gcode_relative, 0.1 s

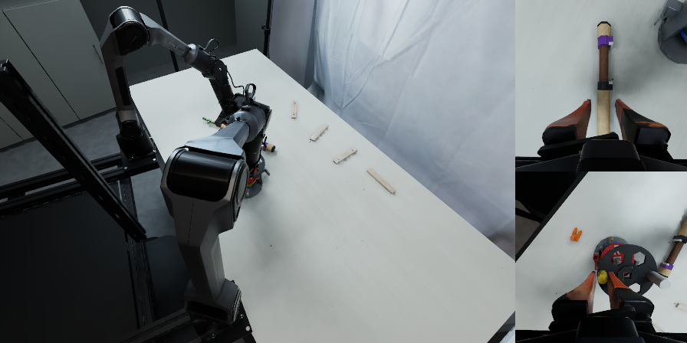R 220 -38 118, -7 13 -99, 74 67 3, 15. L 333 202 46, 16 -29 -94, -89 -45 -1, 38. Camera 14 -423 688, 33 51 -79, 84 -54 1

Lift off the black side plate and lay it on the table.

T1 G91 G1 X6.4 Y-4.5 Z-2.7 A-0.2 B0.2 C-4.2 S0.0
T2 G91 G1 X0.0 Y0.0 Z0.0 A0.0 B0.0 C0.0 S39.2
